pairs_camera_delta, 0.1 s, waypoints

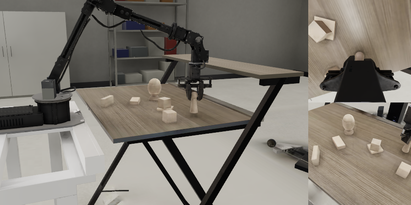R 117 -20 883, 0 97 24, 100 0 0, 19. Camera 252, 0 -97 -24

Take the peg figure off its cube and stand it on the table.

position x=+0 y=+4 z=-1 rotation rx=-0.4 ry=-0.5 rz=+0.6 grip=-19
